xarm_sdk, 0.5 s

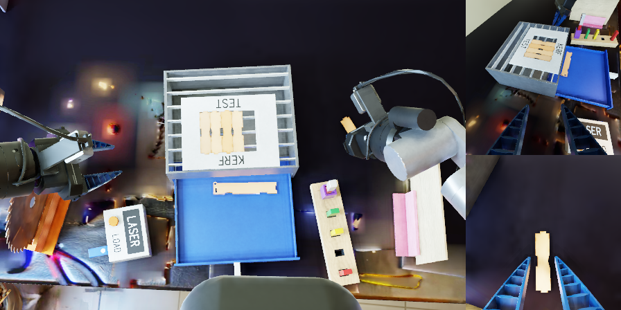R 474 -257 22, 36 21 -91, 50 -86 0, 34. L 364 226 187, 28 -75 -60, -94 -34 0, 45. Camera 134 2 1142, 25 1 -97, 2 -100 0
right.set_servo_cartesian([474.4, -257.1, 21.9, -179.9, -24.9, 30.1])
right.set_gripper_position(286)
left.set_servo_cartesian([363.9, 226.1, 186.8, -179.6, -52.9, -70.2])
left.set_gripper_position(381)

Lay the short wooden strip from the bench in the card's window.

right.set_servo_cartesian([474.3, -257.0, 12.8, -179.9, -24.8, 30.0])
left.set_servo_cartesian([364.0, 226.1, 186.6, -179.5, -52.9, -70.3])
left.set_gripper_position(384)
